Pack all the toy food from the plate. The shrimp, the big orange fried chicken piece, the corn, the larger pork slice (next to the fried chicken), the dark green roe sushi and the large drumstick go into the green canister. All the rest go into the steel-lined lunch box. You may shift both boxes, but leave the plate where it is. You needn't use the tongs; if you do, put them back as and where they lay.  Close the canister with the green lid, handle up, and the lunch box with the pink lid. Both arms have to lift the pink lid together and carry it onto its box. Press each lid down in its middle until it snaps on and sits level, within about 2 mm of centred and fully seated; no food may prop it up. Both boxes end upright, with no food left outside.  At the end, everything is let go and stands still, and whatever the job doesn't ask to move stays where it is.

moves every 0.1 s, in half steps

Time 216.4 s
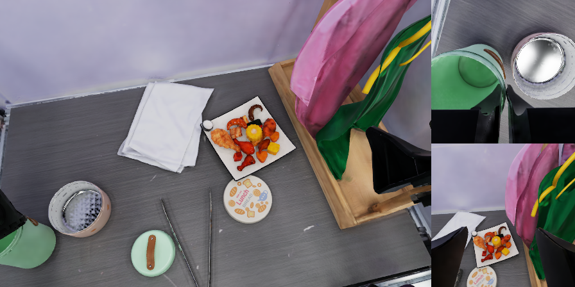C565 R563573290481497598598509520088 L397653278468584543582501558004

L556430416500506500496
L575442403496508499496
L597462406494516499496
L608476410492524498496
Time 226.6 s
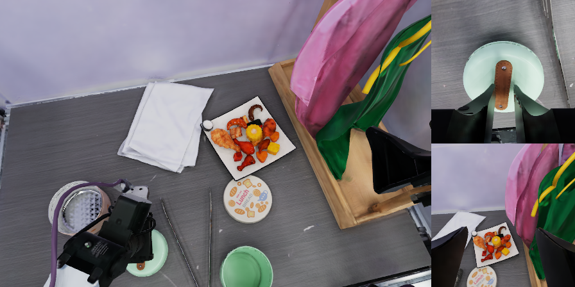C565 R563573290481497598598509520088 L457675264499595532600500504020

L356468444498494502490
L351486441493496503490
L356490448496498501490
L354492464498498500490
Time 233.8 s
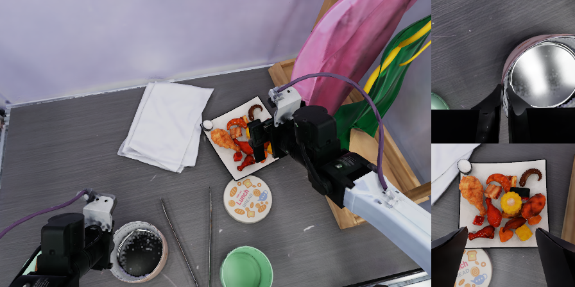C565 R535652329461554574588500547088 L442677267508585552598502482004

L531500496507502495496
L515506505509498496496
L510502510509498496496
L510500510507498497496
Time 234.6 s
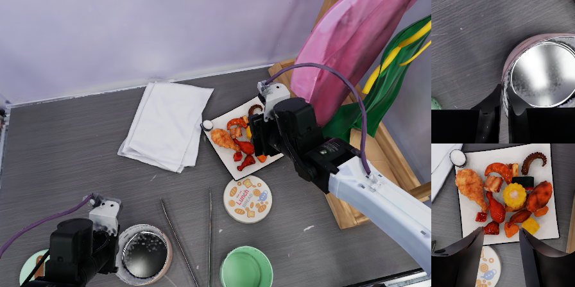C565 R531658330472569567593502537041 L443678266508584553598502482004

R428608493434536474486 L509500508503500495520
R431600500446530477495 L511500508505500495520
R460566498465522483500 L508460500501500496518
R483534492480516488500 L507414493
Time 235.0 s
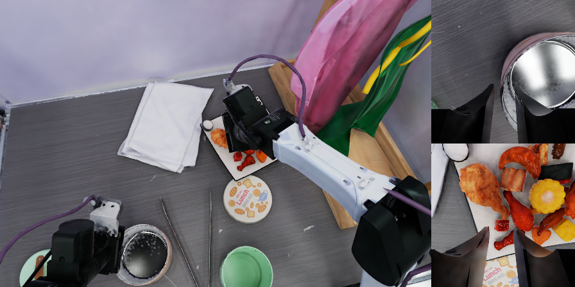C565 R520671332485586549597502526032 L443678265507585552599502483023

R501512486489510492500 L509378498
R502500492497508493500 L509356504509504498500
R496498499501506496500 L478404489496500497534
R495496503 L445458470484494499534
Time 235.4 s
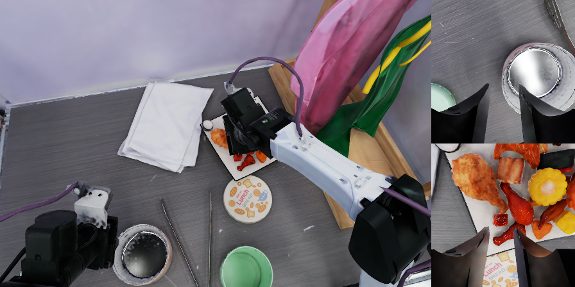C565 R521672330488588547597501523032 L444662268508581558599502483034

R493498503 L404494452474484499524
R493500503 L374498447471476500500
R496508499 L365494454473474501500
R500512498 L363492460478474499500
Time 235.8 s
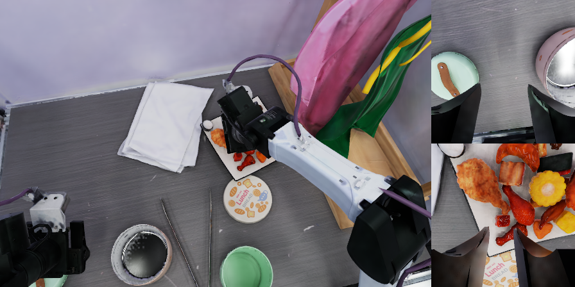C565 R520671330489587548598500522032 L422664261498589545600500504057

R502510498 L365502460478476499500
R502506498 L365512460478474499500
R500502500 L388518460478478498500
L406522462481478494500
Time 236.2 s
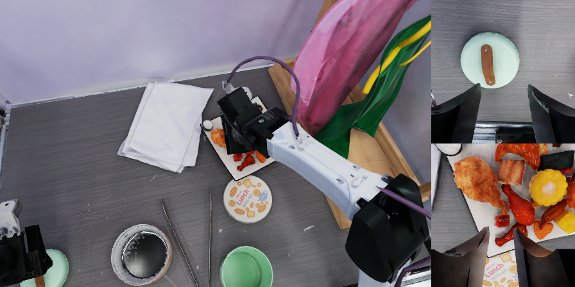C565 R520672330490587548598499522032 L401669255492594532597500523057

L444508474489490496500
L472492486494498499500
L490478498
L495474503
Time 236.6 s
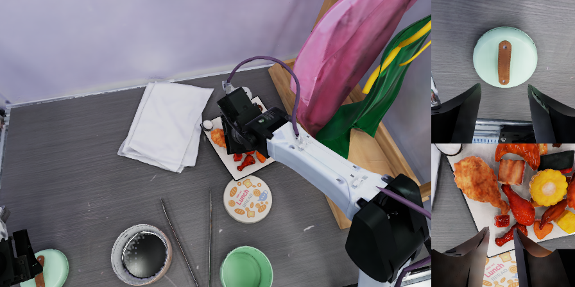C565 R520672330490587548598499522032 L396672252492596527596500528057

L498476502
L498478500
L500482500
L500488498
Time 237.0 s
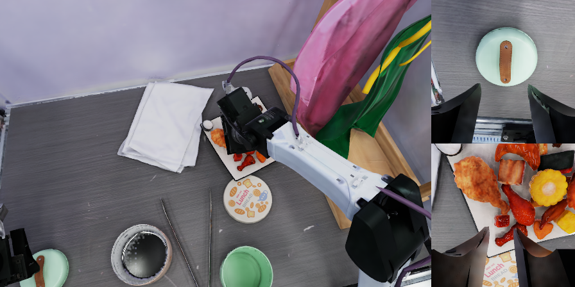C565 R520672330490587548598499522032 L395670252492596528596500526057

L502492498
L502496498
L500496500
L500496502
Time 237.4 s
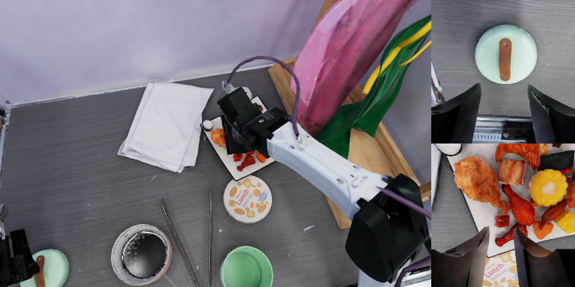C565 R520672330490587548598499522032 L396670252493596527597500526057

L500496502
L500496502
hold
hold
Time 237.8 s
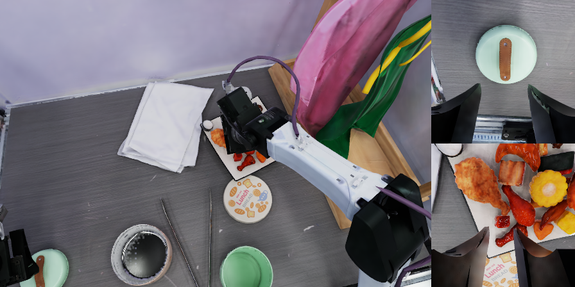C565 R520672330490587548598499522032 L396669252492596527597500526057

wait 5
R501522494
R500546490
R500566490
R495566497
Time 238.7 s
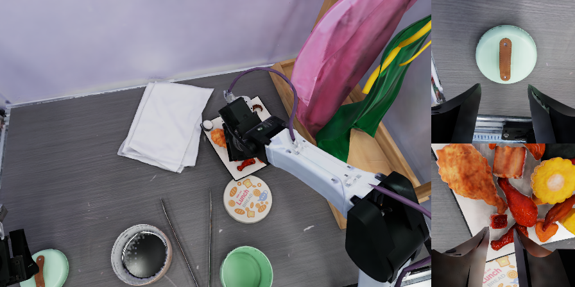C565 R522680328491588546598498522032 L396669252492596527597500526057

R486540507505498503500
R486522509505498503500
R488508508
R491502504
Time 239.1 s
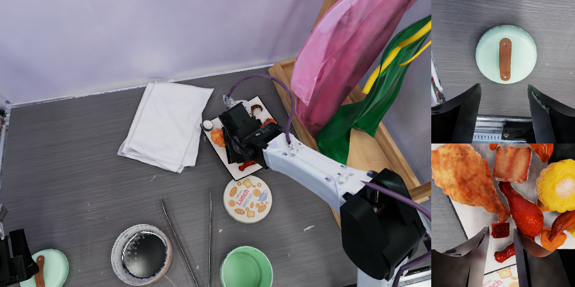C565 R521684329490588547598499522032 L396669252492596528597500526057

R491502502
R494502501
R494504499
R498502500
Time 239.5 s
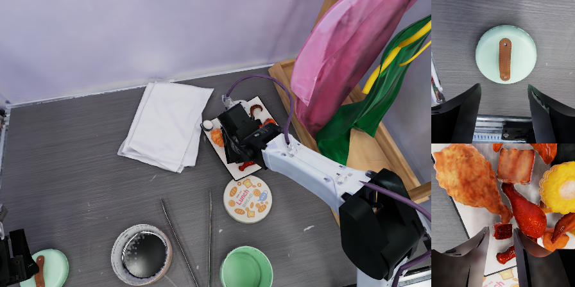C565 R520684329490587548597499522032 L396669252492596528597500526057

hold
hold
R500498502500500500469
R500498502500500500469
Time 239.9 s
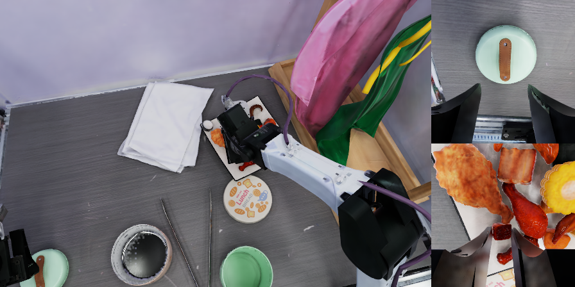C565 R520684329490587548597499522025 L396669252492596528597500526057

R500498502500500500476
R500498500500500500476
R500498500500500500476
R503448496
R506398493
R486372481502490502490
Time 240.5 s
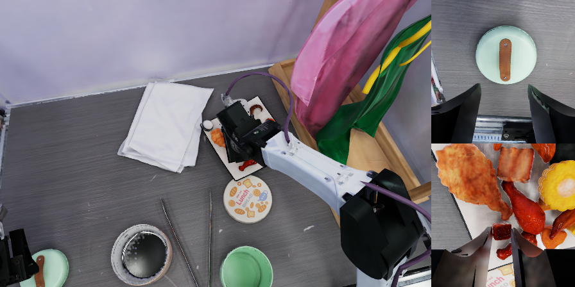C565 R520680329490588547597499523025 L396669252492596528597500526057

R464356468507482507490
R424374431512464513490
R394394402515450515490
R373414382515442517490
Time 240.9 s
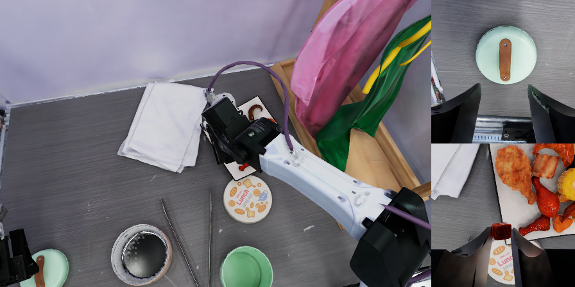C565 R508666320479585549592501538024 L396669252492596528597500526057

R373432374515440517490
R373450382513442517490
R372458390513442517490
R367456393514442521490
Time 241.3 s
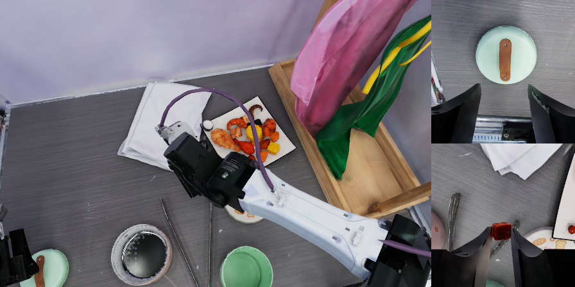C565 R490662303464582544579502562024 L396669252492596528597500526057

R363456390516440524490
R359462389516440524490
R358470389516440524490
R356482388514440521490
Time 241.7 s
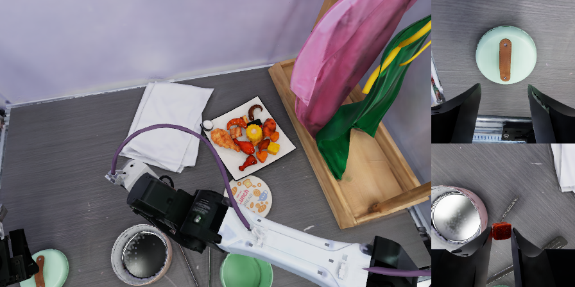C565 R469660281445576533553502585024 L396669252492596528597500526057

R358492389514442521490
R380502400511450517490
R398508410507458514490
R434496445504472511490
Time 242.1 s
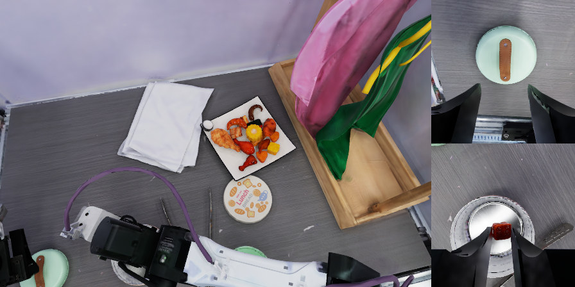C565 R453666265436574521530499595024 L396669252492596528597500526057

R458482477501484513490
R476472499501492513490
R478466506501496513490
R480466506501498513490
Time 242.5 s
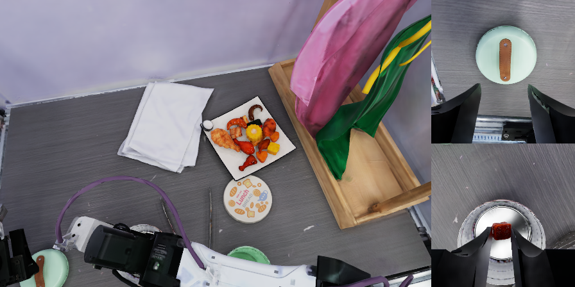C565 R451667263435574519527499596024 L396669252492596528597500526057

R482466507500498512490
R485472505500498510490
R491480504500498508490
R494486501
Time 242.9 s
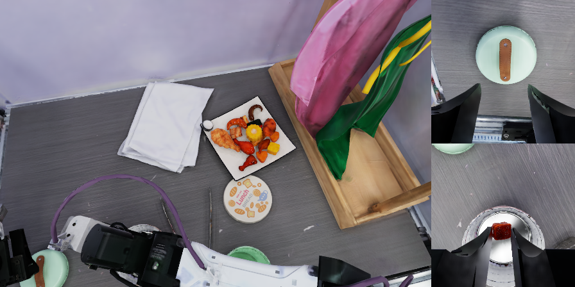C565 R448664262432571518525500597024 L396669252492596528597500526057

R498490502
R502492500
R504494501
R504494501
R504494501
R504494501
R504496501
R504494501
R504496501
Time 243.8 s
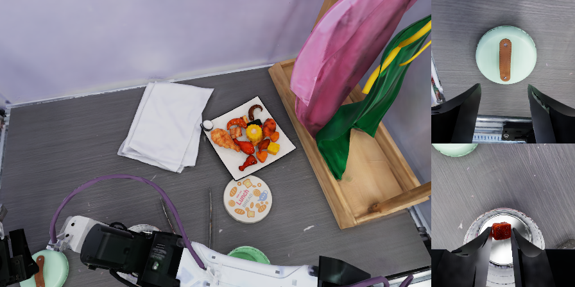C565 R448664262431571518525500597024 L396669252492596528597500526057

R504496501
R504498501
R504502501
R504506501
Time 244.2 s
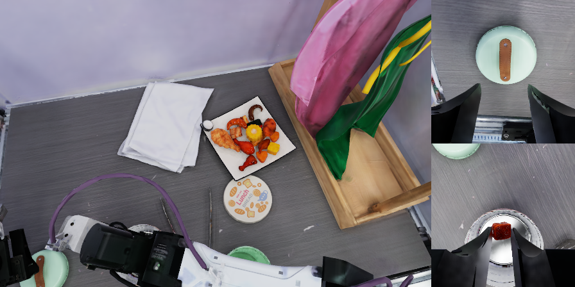C565 R448662262431570518525500597024 L396669252492596528597500526057

R504508501
R504508501
R502506500
R502504500
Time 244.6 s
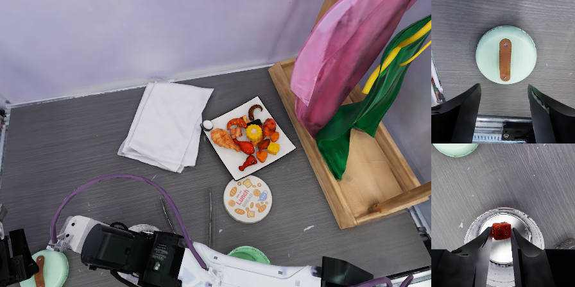C565 R448663262431570518525500597024 L396669252492596528597500526057

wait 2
R493530503
R485556505
R485582505
R483602505
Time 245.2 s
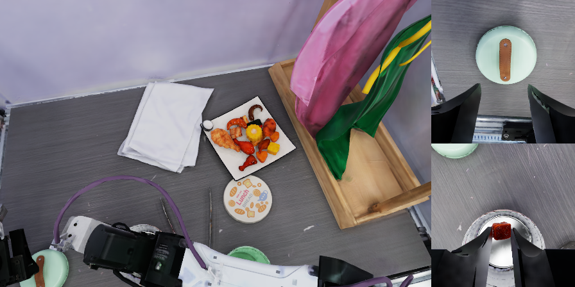C565 R447666263430569518525500597024 L396669252492596528597500526057

R485624503
R487634501497500493490
R489604502497500493490
R489566502
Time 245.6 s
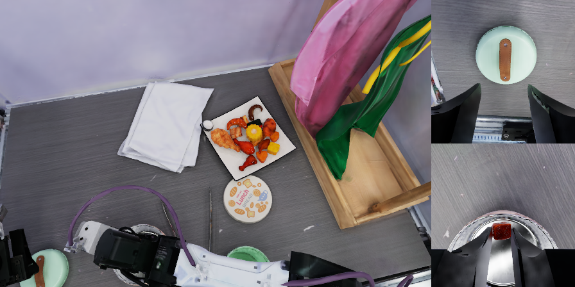C565 R447680263432571518525500597024 L396669252492596528597500526057

R489538502
R492528500
R494532499
R496534499
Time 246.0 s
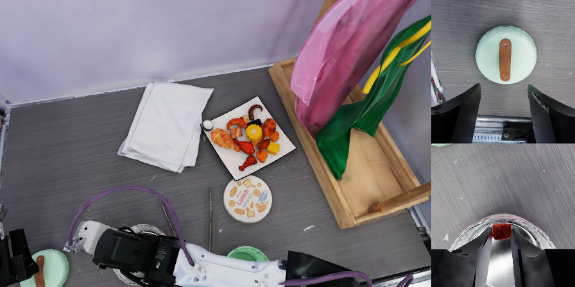C565 R446679263430570518525500597024 L396669252492596528597500526057

R498534500499500496514
R500528498499500496511
R498512500500500500510
R496496499
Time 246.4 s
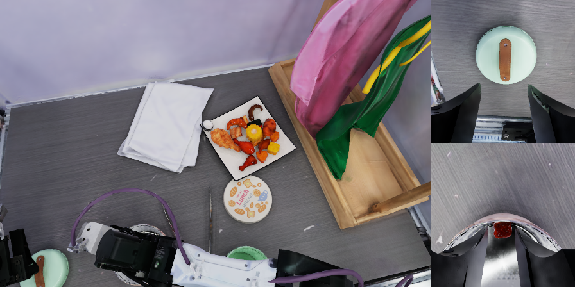C565 R446684263432571518525500597035 L396669252492596528597500526057

R496494499
R500496498
R507452497500500498500
R511408496
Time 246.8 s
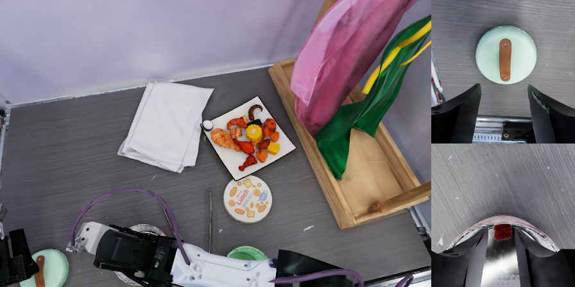C565 R446684263432571518525500597035 L396669252492596528597500526057

R513372495499500496500
R509334496
R504316501501504506500
R506322501500506508500
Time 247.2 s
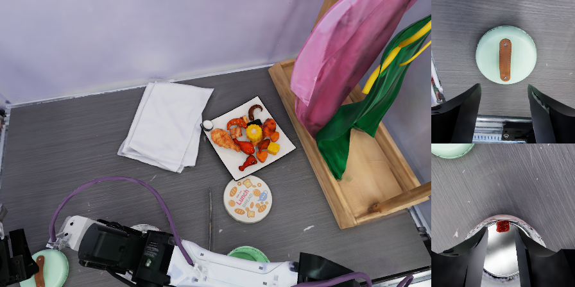C565 R444666264431570518525500597035 L396669252492596528597500526057

R542382523497526504511
R579440543493546496511
R624476571488568489509
R650484594485584485500
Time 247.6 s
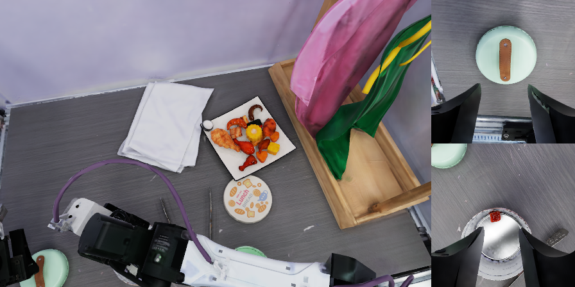C565 R452658269435571527541503591045 L396669252492596528597500526057

R658480604486592487500
R659472602488594489500
R660476596488592489500
R659484592488592487500
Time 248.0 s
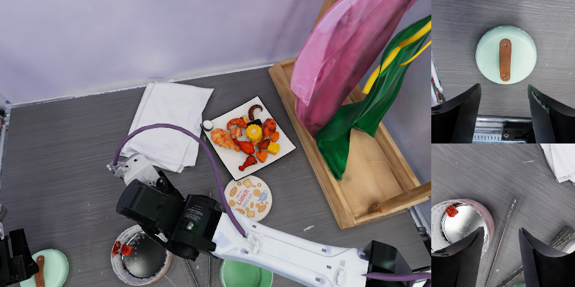C565 R472657286455577545575506566045 L396669252492596528597500526057

R659504592487592485500
R659524588488592481500
R658526586487592483500
R654522585489592485500
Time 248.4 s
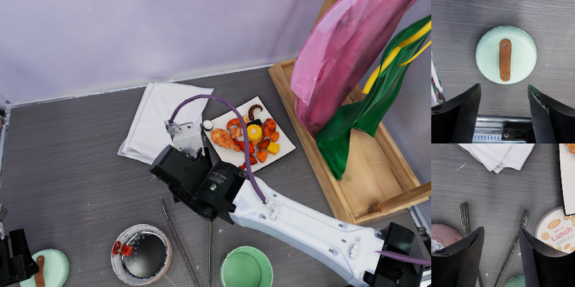C565 R491659302479582554596506528045 L396669252492596528597500526057

R652530583489590485500
R651540580489590483500
R647550577488588479500
R645554577486586479500
